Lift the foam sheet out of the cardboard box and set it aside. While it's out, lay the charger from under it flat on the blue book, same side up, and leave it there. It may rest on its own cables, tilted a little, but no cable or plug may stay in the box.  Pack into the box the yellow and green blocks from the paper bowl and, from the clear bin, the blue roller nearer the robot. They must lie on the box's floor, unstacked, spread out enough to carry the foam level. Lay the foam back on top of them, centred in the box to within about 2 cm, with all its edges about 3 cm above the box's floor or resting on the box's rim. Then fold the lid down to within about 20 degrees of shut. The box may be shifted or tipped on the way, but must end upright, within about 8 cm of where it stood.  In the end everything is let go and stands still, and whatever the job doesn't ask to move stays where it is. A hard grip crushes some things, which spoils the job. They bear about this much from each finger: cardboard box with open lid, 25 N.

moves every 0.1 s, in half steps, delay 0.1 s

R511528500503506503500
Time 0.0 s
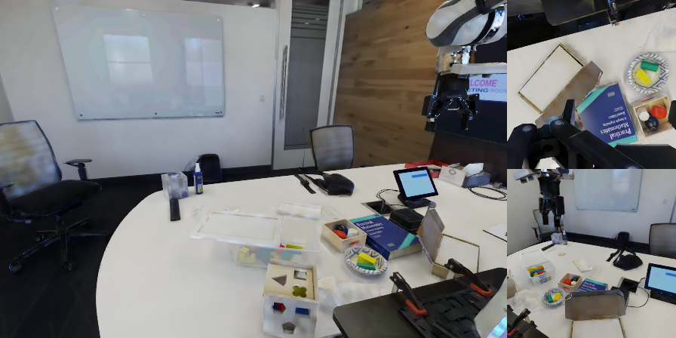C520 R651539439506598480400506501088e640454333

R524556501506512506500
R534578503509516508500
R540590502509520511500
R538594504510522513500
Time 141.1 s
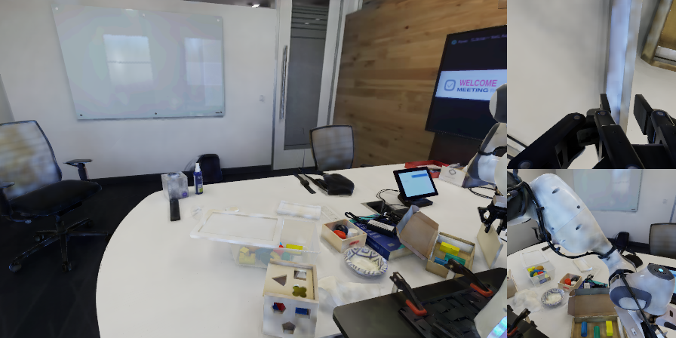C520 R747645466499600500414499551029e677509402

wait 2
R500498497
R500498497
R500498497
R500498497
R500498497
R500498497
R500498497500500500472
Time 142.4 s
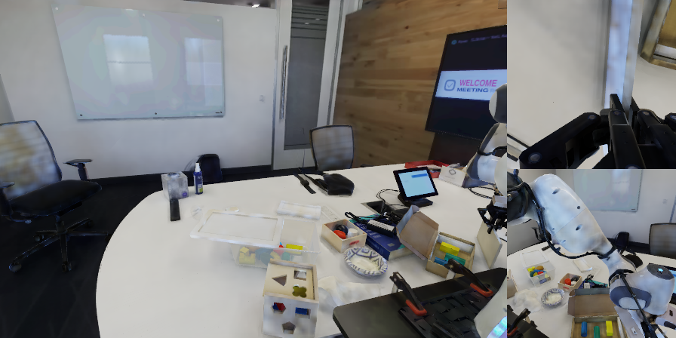C520 R747645466500600500414500551008e677509402

R499498496500500500493
R499498496500500500494
R499498496
R497498497
R497498497
R497498497
R497498497
R497498497
R497498497
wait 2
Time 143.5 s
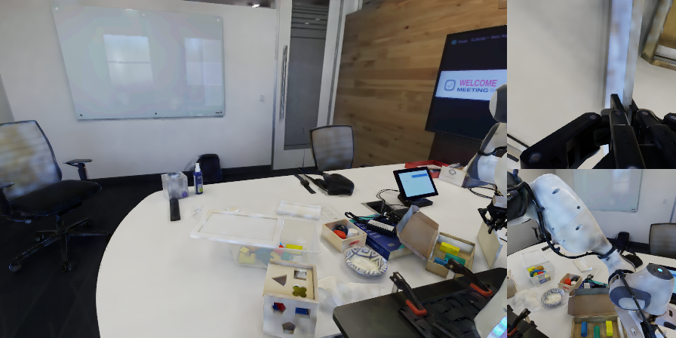C520 R747645466500600500414500551007e677508401

R496450499
R494404497
R472396478510504513494
R447406454519510527494
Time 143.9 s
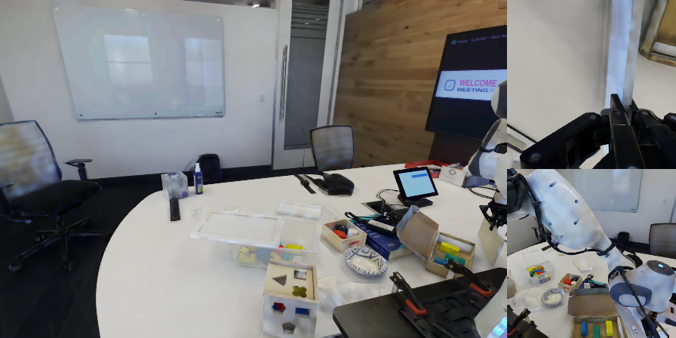C520 R747637467501600502414500551007e677503398

R419442426529514542494
R403470410536514552494
R397484405540514553494
R397486408543514553494
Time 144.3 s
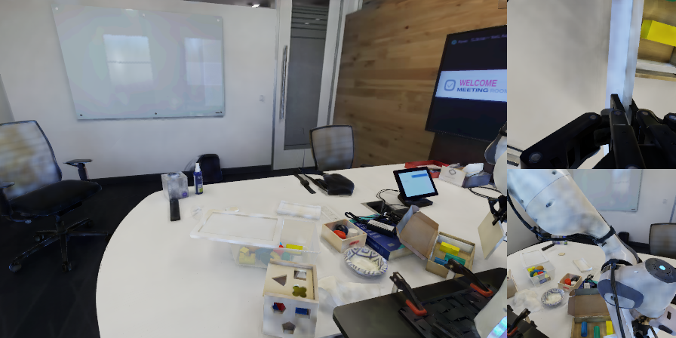C520 R738631458484598515420478556007e679492389

R399488420544516552494
R399488432544516552494
R409498456549510550494
R419508480553506546495
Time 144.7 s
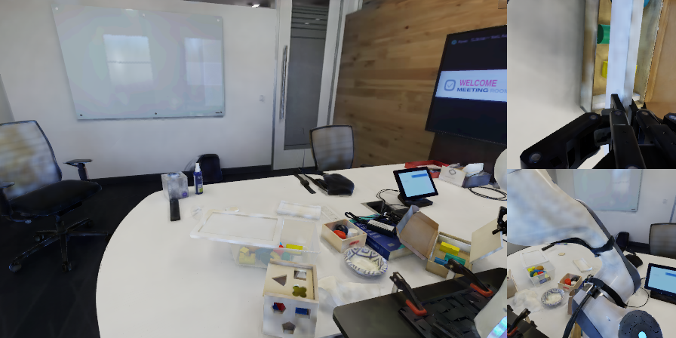C520 R722632442459583538437444555007e688487375

R434528511557502545495
R445548536560500542495
R459562553554500536495
R475572562548502531495
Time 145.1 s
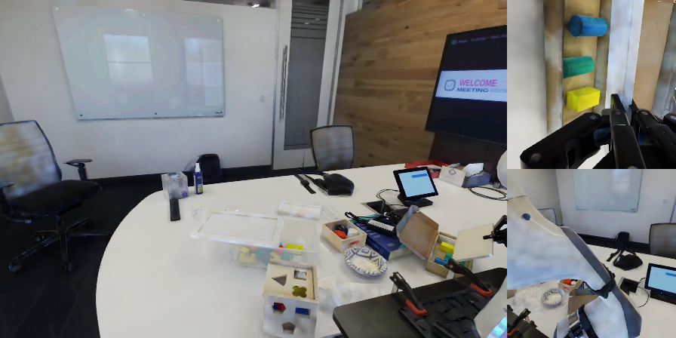C520 R709636440443562554451422539007e697493368

R489570565536504521495
R498564562528504514495
R508542552520504508495
R516522544517504506495
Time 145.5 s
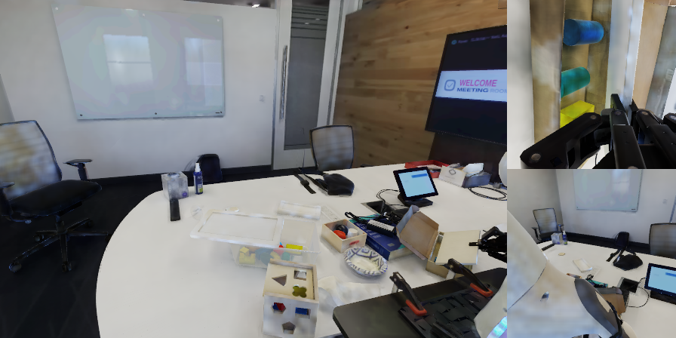C520 R705644444438551560458414530007e704504367

R523510534514504503495
R523506528513506501495
R521506524511506500495
R519506524511504500495
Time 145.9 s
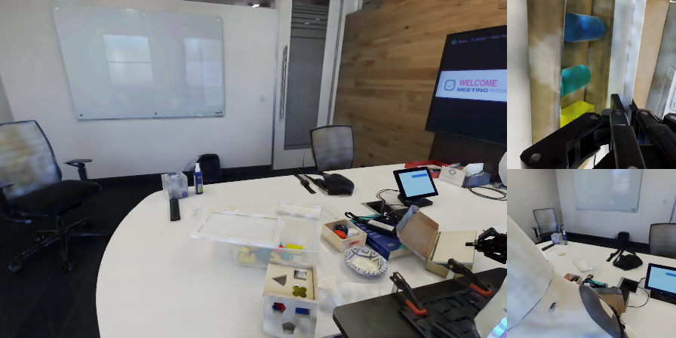C520 R705645446438549561459413529007e705507368

R517506520510504501495
R511506514507502501495
R507504507
hold
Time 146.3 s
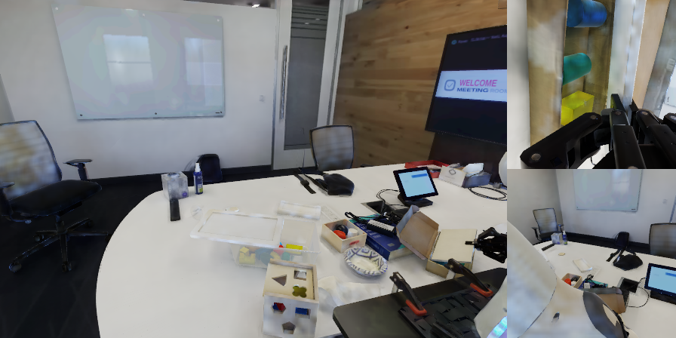C520 R707647449439547564460412525007e706510368

hold
R500496497
R499496496
R499496496
